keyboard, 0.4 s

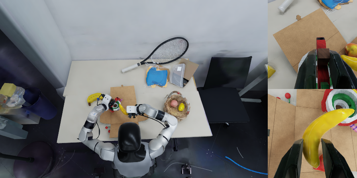R -48 1022 393, -70 71 9, -4 -17 99, 23. L -157 994 484, 51 50 70, 81 0 -59, 14. Camera 1174, -1 86 50, 100 1 0

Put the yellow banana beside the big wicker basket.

R> d8 r3 w8 i3 e7 j3 x17 L> x14
